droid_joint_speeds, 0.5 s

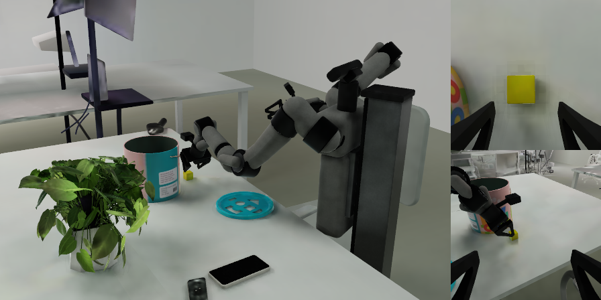R joints -21 126 -45 -145 80 -39 -18, 402 -224 254, 78 61 -15, 62 -79 -1, 89. L joints -33 -2 -19 -80 31 76 13, 603 18 55, 47 -20 -86, -38 -92 0, 59. Camera -660 1527 845, 55 -76 -34, -81 -59 0

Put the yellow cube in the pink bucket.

[0.00, 0.00, 0.00, 0.00, 0.00, 0.00, 0.00, 0.01, -0.04, -0.14, 0.05, 0.38, -0.33, -0.22, -0.27, 0.34]
